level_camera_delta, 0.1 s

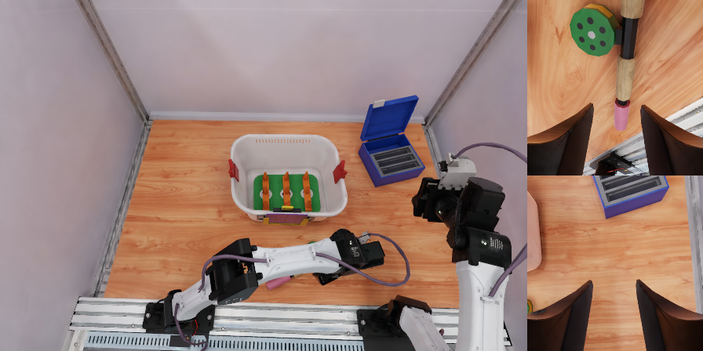R 404 709 343, 5 58 81, 100 0 -7, 44. L 131 886 227, -4 95 30, 42 29 -86, 47. Camera 970, -1 86 51, 100 1 0

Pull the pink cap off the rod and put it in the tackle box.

R500500500500500500499 L488522493495501509501
